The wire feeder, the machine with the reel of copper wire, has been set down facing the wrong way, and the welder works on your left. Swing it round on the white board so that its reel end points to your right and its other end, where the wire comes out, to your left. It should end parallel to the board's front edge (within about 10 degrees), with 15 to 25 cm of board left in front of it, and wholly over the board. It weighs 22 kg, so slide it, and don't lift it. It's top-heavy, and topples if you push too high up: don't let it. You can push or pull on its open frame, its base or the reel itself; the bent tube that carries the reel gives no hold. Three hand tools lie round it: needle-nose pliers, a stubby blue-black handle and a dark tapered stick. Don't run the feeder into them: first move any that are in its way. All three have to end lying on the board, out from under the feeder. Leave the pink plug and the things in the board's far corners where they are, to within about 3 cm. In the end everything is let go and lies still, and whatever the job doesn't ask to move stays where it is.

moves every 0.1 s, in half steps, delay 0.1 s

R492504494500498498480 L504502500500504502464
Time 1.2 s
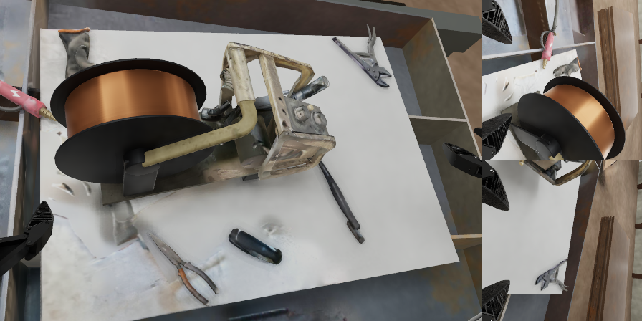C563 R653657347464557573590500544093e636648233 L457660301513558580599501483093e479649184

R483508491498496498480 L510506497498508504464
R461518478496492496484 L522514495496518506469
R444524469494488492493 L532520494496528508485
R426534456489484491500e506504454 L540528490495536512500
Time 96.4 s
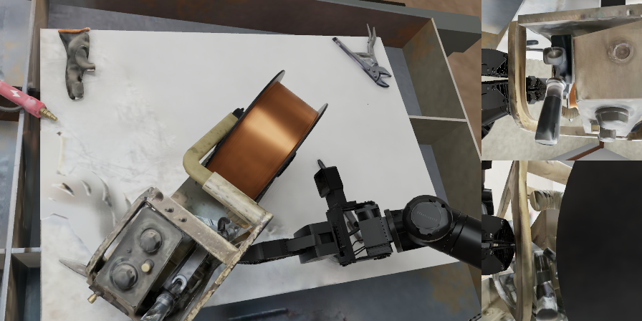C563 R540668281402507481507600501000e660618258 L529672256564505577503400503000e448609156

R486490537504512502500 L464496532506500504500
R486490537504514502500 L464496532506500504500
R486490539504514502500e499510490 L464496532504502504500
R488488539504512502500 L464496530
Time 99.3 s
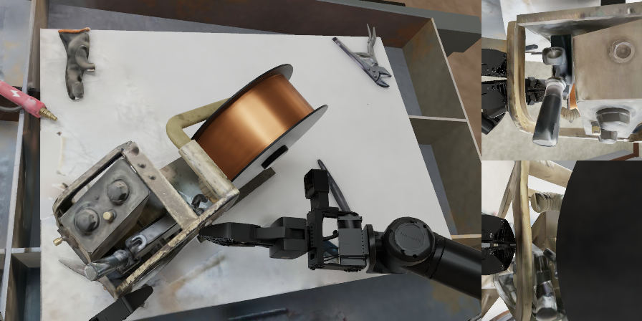C563 R527668291400506504506600500000e658624254 L510673269579505561505400502000e431605178

R502500502500500500500 L504498496
R502500500 L504498494
L502500496
hold
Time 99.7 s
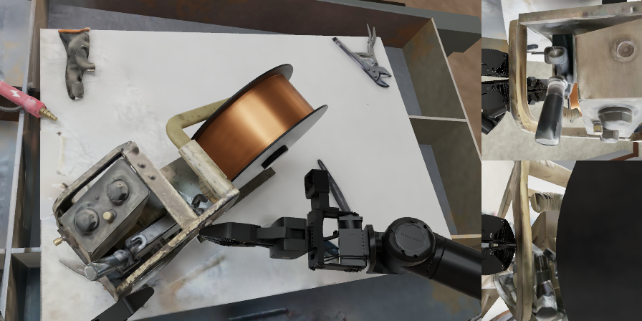C563 R527668291400506504506600500000e658625253 L511673268579505561505400502000e430605180

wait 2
R494502500500508500500 L500502492500516498500
R488506501500514500500 L495504486500532498500
R488508503500516500500 L489508491500538502500
R488508503500516500500 L489508491500538502500
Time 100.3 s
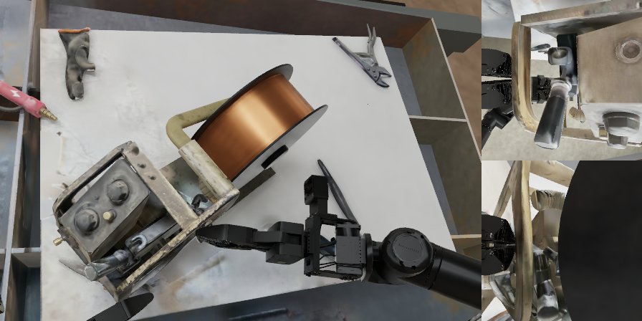C563 R526669291401506511506600500000e658626251 L510673265589505545504400502000e428606187

R488508503500516500500 L491508490502536502500
R488508505500516500500 L490508493502536502500
R495502512500510500500 L492500506502520500500
R503498522 L493494524504502500500
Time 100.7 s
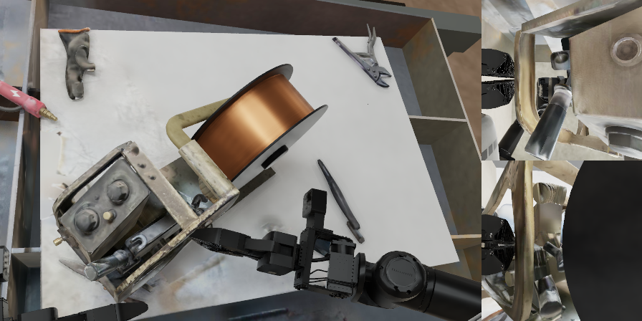C563 R523671291402506520506600499000e658628247 L509675263597505523506400500000e427609196

R506494530502504500500 L495492522504496500500
R508494536504508500500 L491490528506496502500
R508494542506508500500 L490488535508496502500
R508492546506510498500 L486488539508494500500
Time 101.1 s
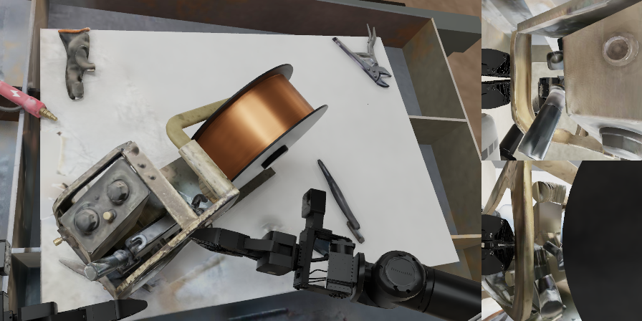C563 R523671291402506519506600499000e658629247 L509675263597506522506400501000e427610198

R509492550506512498500 L484486543510494499500
R509492550506512500500 L484486543510496499500
R509492550504512500500 L484484543508496500500
R507494550504512500500 L486484541508496500500
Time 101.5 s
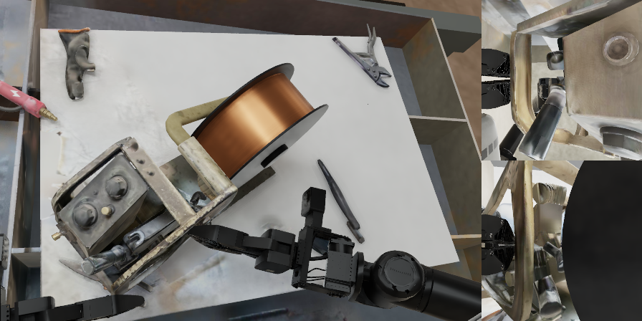C563 R523671292402506521506600499000e657629247 L507675265598506521506400501000e427611199

R507494548504512500500 L486484539508496500500
R508496546504512500500 L486486539508498500500
R508496546504512500500 L486486537508498500500
R508496546504512498500 L486486539508496500500
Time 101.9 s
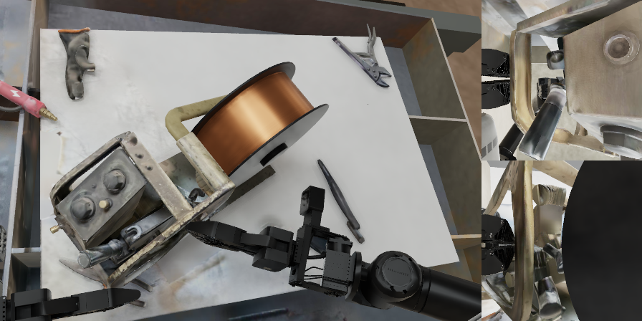C563 R522670294403506523506600499000e656630247 L506675267598506520506400500000e428613201

R508496546504512498500 L486486537508496500500
R508496546504512500500 L486486537508498500500
R508496546504512500500 L486486537508498500500
R508498546504512500500 L486486537508498500500
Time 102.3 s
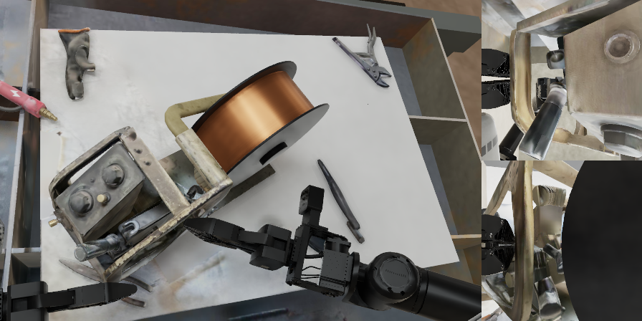C563 R521670295404506526505600499000e656631247 L504675269598506519506400500000e428614203

R508498546504512500500 L488486535508498500500
R508498546504512500500 L488486535508498500500
R508498544506512500500 L488486535506498498500
R510498544506512502500 L488486535506498498500
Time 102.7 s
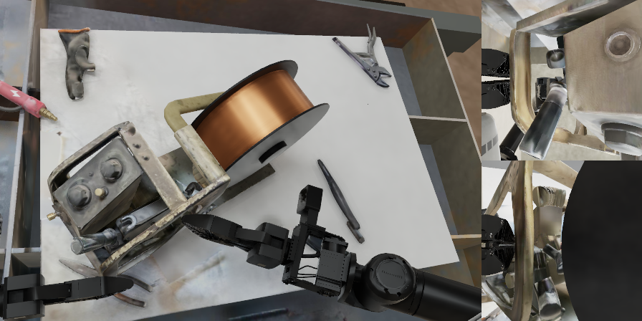C563 R520670297404504528505600500000e654632247 L503674271598506517506400500000e429615205

R510498546504512502500 L488486535508498500500
R510498546504512500500 L488486533508498500500
R510498546504512500500 L488486533508498500500
R510500544504512500500 L490486533506498500500
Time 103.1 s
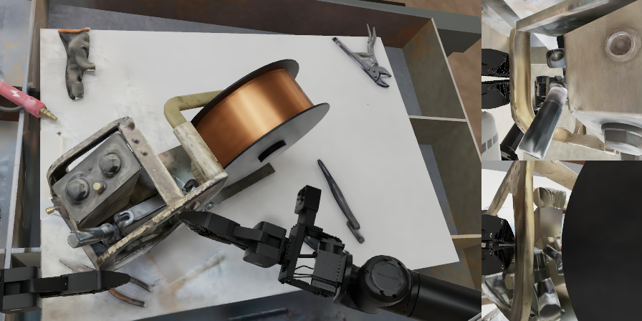C563 R519670298405503530503600500000e653633247 L501674272599506515506400499000e429616207

R510500544504512500500 L490486533506498500500
R510500546504512500500 L488486533508498498500
R510500546504512500500 L488486533508500498500
R512500543504512500500 L490486531
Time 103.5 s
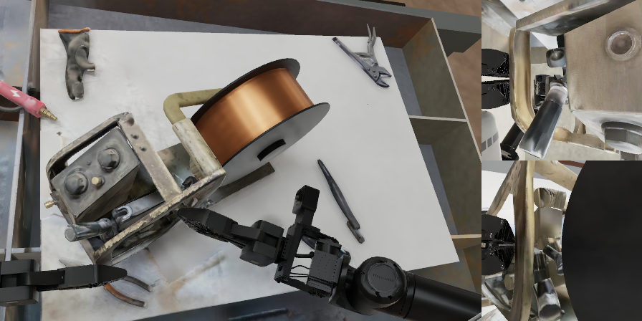C563 R518670299405501532501600500000e652634246 L500674274599505513505400499000e430617209

R512500543504512500500 L490488531506498500500
R512500543504512500500 L490488531506498500500
R512500545504512500500 L490488533506500500500
R512500545504512500500 L490486531506500500500
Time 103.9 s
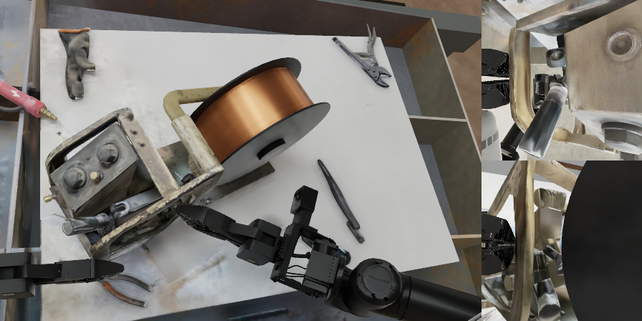C563 R518670301406500535500600501000e651635246 L499674276599506511506400499000e431618212

R512500545504512500500e494508492 L492486530506498500500
R514500543504512500500e494508492 L492486530508498498500
R514500543502512500500 L491486528508500498500
R514500545502512500500 L492486530506500500500
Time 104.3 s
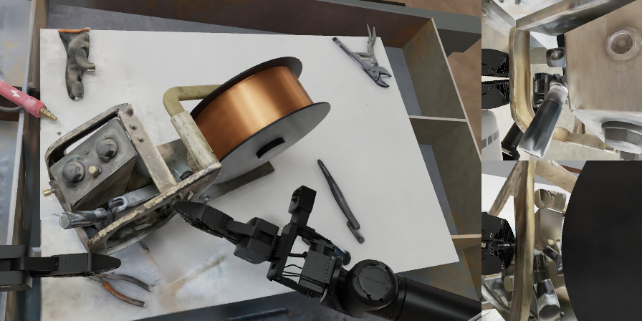C563 R517669302407498537499600501000e649637245 L497674278599505510505400499000e431619215

R512500545504512500500 L492486530506500500500
R514500545504512500500 L492486530506500498500
R514500543504512498500 L491486528506500498500
R514500543504512498500 L493488528506500498500
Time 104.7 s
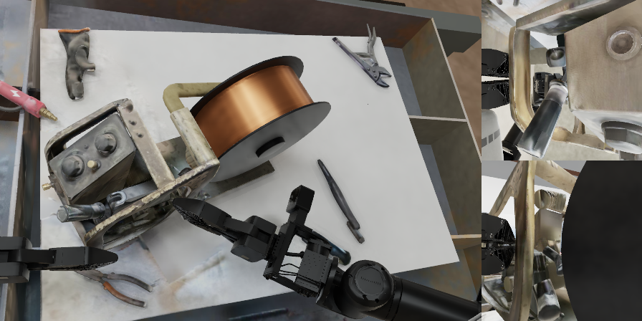C563 R516669304408497539498600502000e648638245 L496674280600506508506400499000e432620218

R514500545502512500500 L493488528506500498500
R514500543502512500500 L493488528506498500500
R514500543504512500500 L493486528506500500500
R516500543504512500500 L493486526506500498500
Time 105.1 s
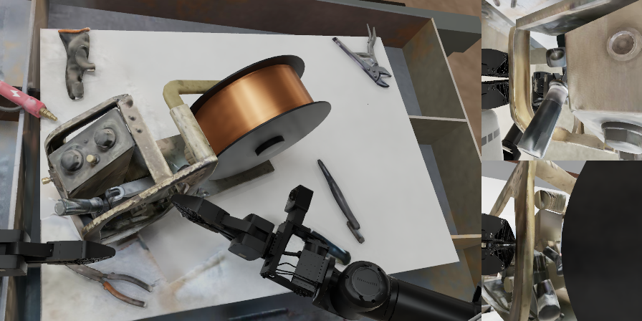C563 R515669305409496541497600502000e647639244 L495674282600506506506400499000e433620221

R516502543504512500500 L493486526506500498500
R514502543504512500500 L493486526506500500500
R516502543502512498500 L495488526506500500500
R516500541502510498500 L495486524506500498500
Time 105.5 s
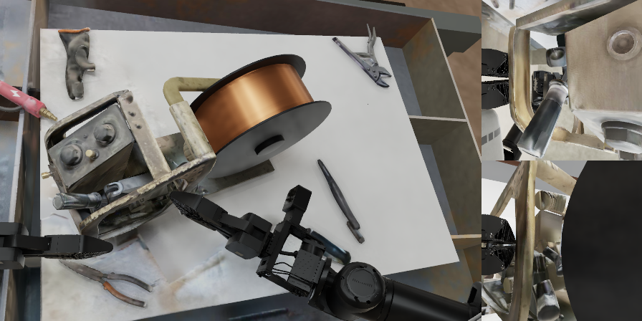C563 R515669306410495543496600503000e645640244 L494674284600506505506400499000e434620223

R514502531502508498500 L499490514
R511504521500506500500 L500494508504498498500
R509504518 L502496504
R509504518 L500496504
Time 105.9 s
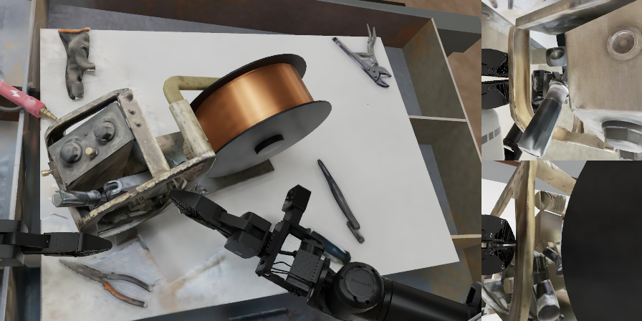C563 R515669307410494543495600503000e645640244 L494674284600505505505400499000e434620224

R509506514 L500498500500500500500
R507506510500504498500 L500500498
R504506506 L500500496
R502506502498500498500 L502502494498502500500
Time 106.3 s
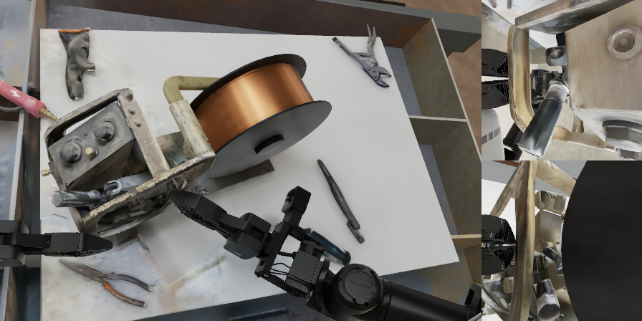C563 R515669307410494544495600503000e645640244 L494674284600505505505400498000e434620224

R500506498 L502504492
R502506498e500504492 L502502494
R502506498
hold
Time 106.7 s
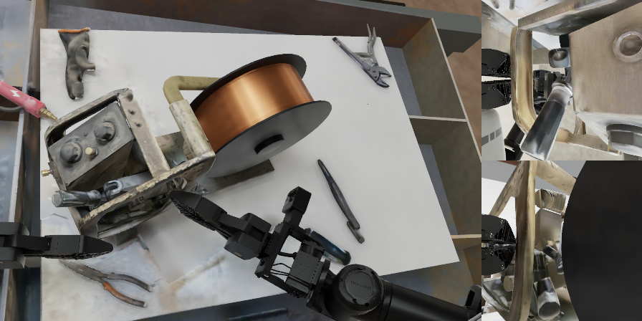C563 R515670307410495544496600502000e645640243 L494674283600505504505400499000e434620224

hold
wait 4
R494500504 L492500504500502500500
R488500509 L484500509500504500500
R495496514502502502500 L489498517
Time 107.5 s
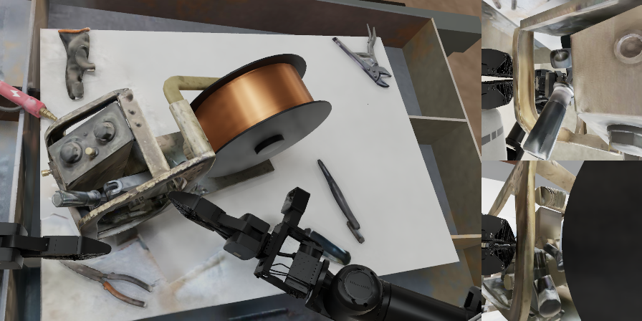C563 R514671307410496544496600502000e644641243 L492674283600505503505400499000e434620225

R505496522 L499496516
R511496527502506500500 L501494514504500500500
R516494533504508498500 L499490518506498500500
R516494537504508498500 L499488522506498500500
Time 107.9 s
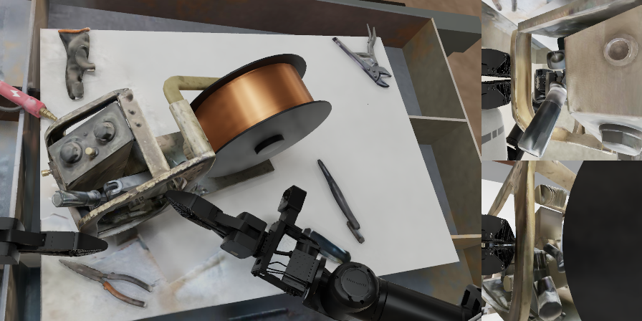C563 R513670307410495543495600502000e643641243 L492674284600505502505400500000e435620227

R518492543504510500500 L497488526506498500500
R518492545504510500500 L498486530508498500500
R518492547504512500500 L498486530508498500500
R518494545504512500500 L498486530508498498500
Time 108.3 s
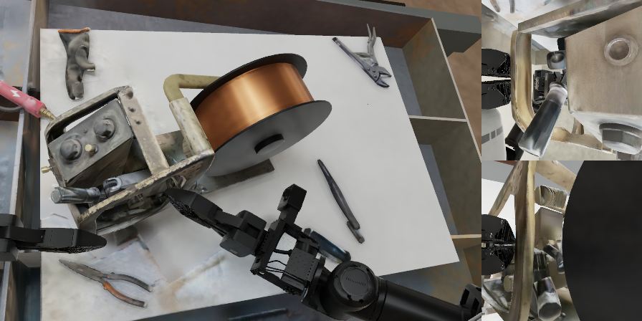C563 R513670308410495544495600503000e643641244 L491674286600506502506400500000e435620228

R518494545504512502500 L497484528506498498500e499490520
R518494545504512502500 L499486528506498498500e499488520
R518496545504512500500 L497486528506498500500
R518496545504512500500 L497486528506498498500
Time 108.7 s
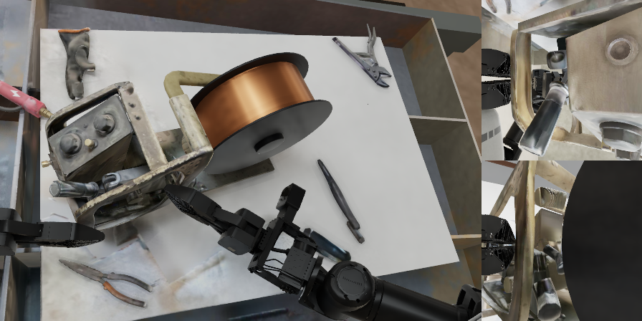C563 R512670309411493545494600503000e641642243 L490674288600506503506400500000e435619230

R518496545504514500500 L497486528506498498500
R518496545504514500500 L499486528506498498500
R518496545504512500500 L499486528506500498500
R518498543504512500500 L499486526506500498500
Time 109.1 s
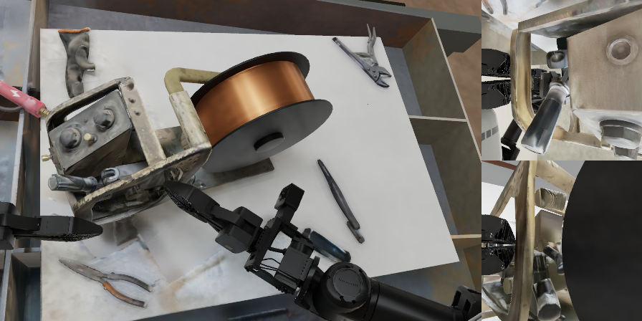C563 R512670311412492548493600504000e640643243 L489674291600506503506400500000e436619233

R518498543504512500500 L499486528506498498500
R520498543504512500500 L499486526506498498500
R520496543504512500500 L499486526506498498500
R520498543504514500500 L499486526506498498500
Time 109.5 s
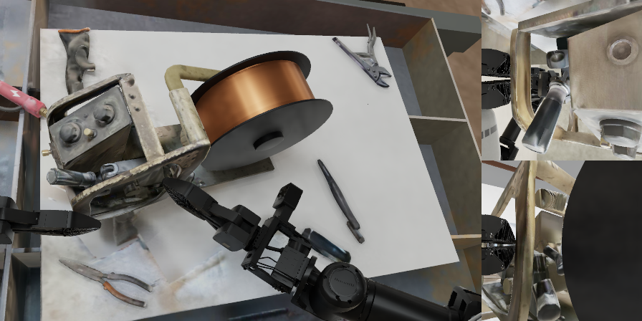C563 R511670312414491549492600505000e639644243 L488674293600505504505400500000e437619235

R520498545504514500500 L499488528506500498500e503488522
R520498545504512500500 L499488528e503488524
R520498543504512500500 L499488526
R520498543504512500500 L501486526
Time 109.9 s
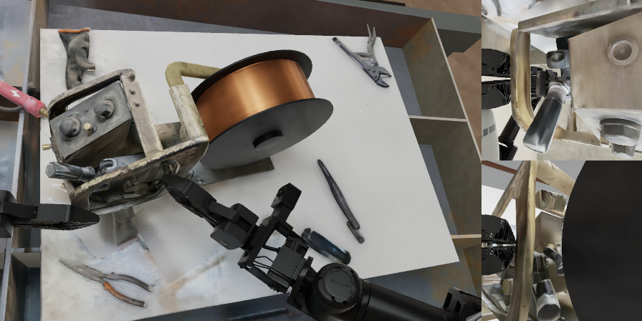C563 R511669314415489552491599506000e637644243 L487674295600505503505400499000e438618238

R520498543504512500500 L501486526
R522498543504512500500 L501486526
R522498543504512500500 L501486526
R522498543504514500500e492506494 L501488526
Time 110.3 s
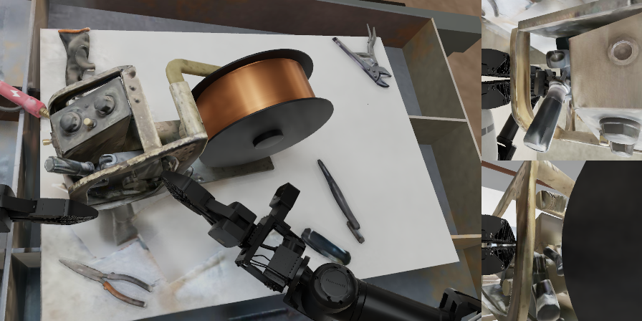C563 R511669315416488553490599507000e635645242 L487674297600505503505400500000e439618241

R522498543504514500500e490506493 L501488528506498500500
R522498543502512500500 L501488526
R522500543502512500500 L501486526
R522500543504512500500 L501486526e507488524
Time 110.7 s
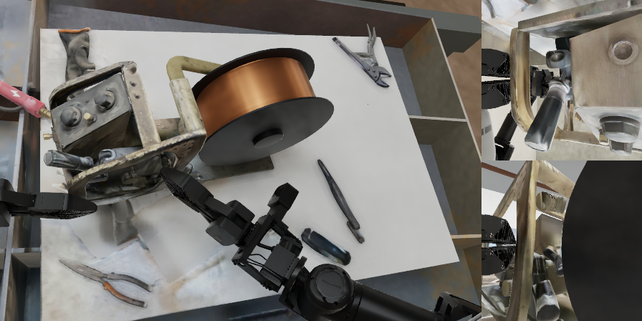C563 R510669317418487555489599508000e633646241 L486674300600506504506400499000e441618243

R522500543504512500500 L501486526e507486524
R522500543504512500500 L501488526
R524500543502514500500 L501488526504498498500
R524500543502514500500 L501488526
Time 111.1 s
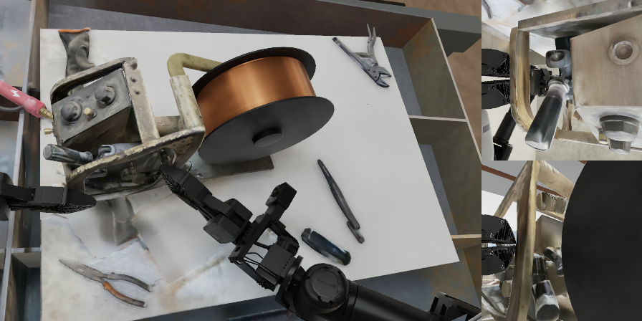C563 R510669318419485557488599509000e632647241 L485674302600506505506400499000e442617247

R524500541504512500500 L501486526
R524500541504512500500 L501486526
R524500543502512500500 L501486526
R524500541502512498500 L503486524
